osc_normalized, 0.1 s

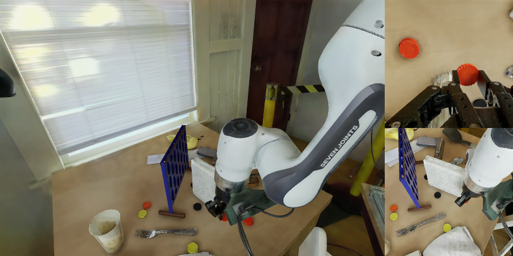R 546 136 74, 12 -10 -99, 64 77 0, 30. Camera 429 522 601, 42 -78 -47, -89 -45 -7

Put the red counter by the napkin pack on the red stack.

[-0.042, -0.041, -0.010, 0.009, 0.018, 0.110, 1.00]
